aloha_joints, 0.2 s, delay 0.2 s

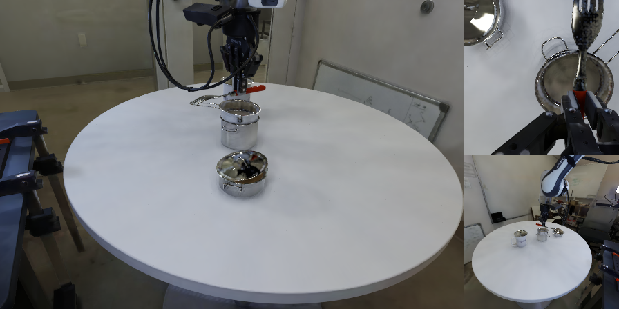R joints 3 29 -3 -112 -1 142 -7, 625 -5 139, 1 -2 -100, -13 99 -2, 14. Camera 314 -594 361, 39 77 -51, 90 -43 3
[0.044, 0.501, -0.053, -1.957, -0.013, 2.487, -0.119, 0.16]

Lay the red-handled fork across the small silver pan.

[0.020, 0.578, -0.033, -1.881, 0.010, 2.467, -0.163, 0.00]
